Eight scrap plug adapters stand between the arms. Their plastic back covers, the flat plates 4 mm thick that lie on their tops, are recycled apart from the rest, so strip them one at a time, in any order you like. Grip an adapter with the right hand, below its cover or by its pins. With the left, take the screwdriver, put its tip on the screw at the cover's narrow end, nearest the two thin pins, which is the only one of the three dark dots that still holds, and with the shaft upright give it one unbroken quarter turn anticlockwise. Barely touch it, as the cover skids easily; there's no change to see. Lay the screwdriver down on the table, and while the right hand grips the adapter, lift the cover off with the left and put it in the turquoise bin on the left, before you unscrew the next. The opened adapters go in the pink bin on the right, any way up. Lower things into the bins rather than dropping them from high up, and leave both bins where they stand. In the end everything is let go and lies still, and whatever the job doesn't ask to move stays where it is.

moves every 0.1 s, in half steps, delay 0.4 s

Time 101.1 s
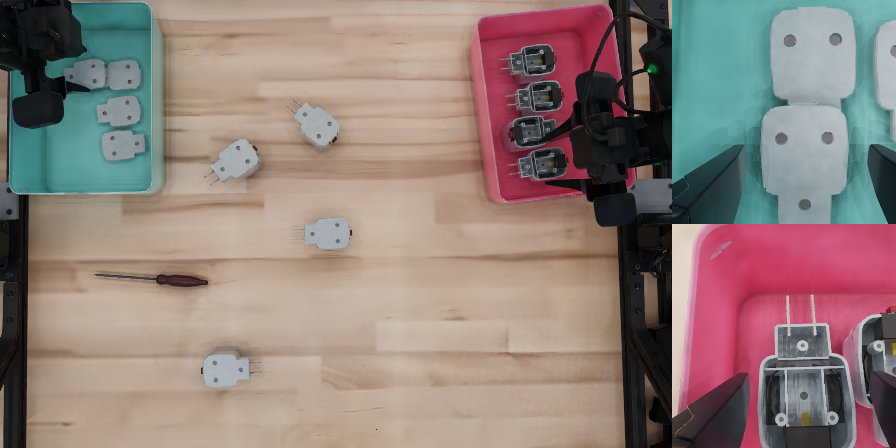C587 R574665277447585493487499599051 L417673309531595503511500401052

R491414495 L502402495
R482422489499502503500 L503406488
R443446476497504512505 L519434460500502504500
R412470461498504521505 L532462430500504509500
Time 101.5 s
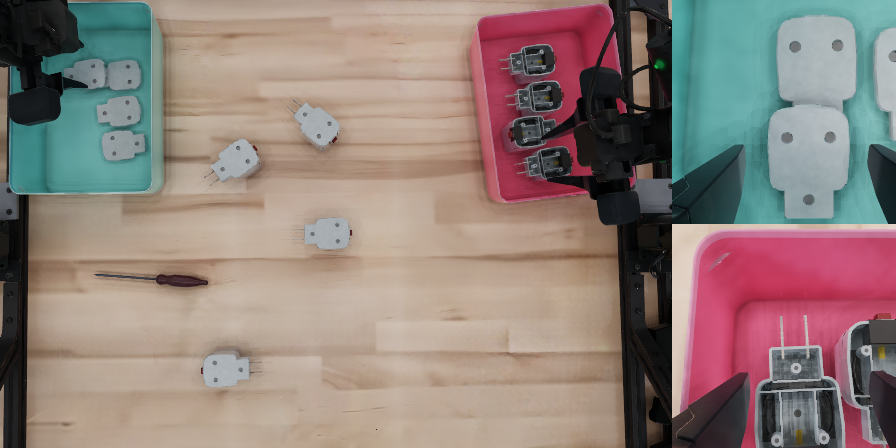C587 R574658277447585493487500599051 L417665309531595503511500401052

R390486451497506523509 L545488402499506512495
R383490450496506526507 L550500389499508512495
R380492449496506526510 L552506384498508514494
R379492452496508526506 L552506384498508514500
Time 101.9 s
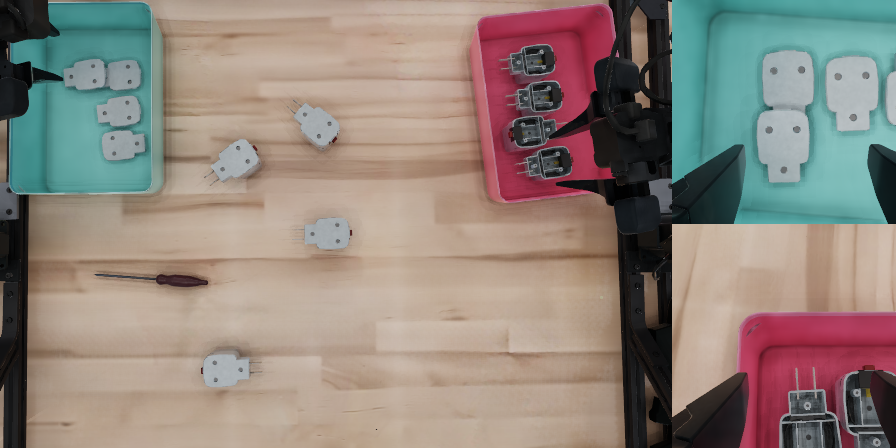C587 R567648273443582493487499599053 L420652304529596503509500400052

R381492451498508525508 L554506383500508513494
R385494451496506524506 L553506381499508512500
R403508461498504519507 L552504382498508514495
R420524470499504516500 L552504382498508514500
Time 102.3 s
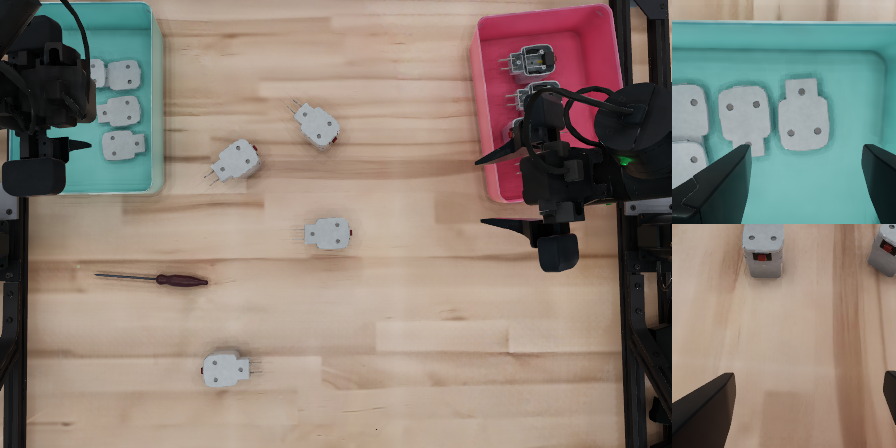C587 R543646263429570495491499600064 L430651283520598501504500400046

R447546485500502509500 L552502384498508514495
R465560492 L552502384500508513500
R477568497 L541516411498506510500
R482570499 L528532437499504507500
